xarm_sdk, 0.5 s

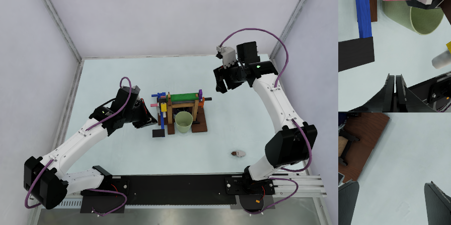R 371 -204 225, 53 36 -77, 53 -84 -3, 59. L 229 90 181, 48 -50 -72, 8 -79 61, 0. Camera -185 7 961, 50 2 -87, 0 -100 -3
right.set_servo_cartesian([370.8, -203.7, 225.2, -177.8, -39.9, 30.9])
right.set_gripper_position(583)
left.set_servo_cartesian([229.3, 90.0, 180.6, 139.9, -19.8, 21.6])
left.set_gripper_position(0)

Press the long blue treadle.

right.set_servo_cartesian([312.4, -288.6, 195.2, -180.0, -44.3, 11.7])
right.set_gripper_position(595)
left.set_servo_cartesian([218.3, 89.8, 120.7, 139.4, -20.7, 28.0])
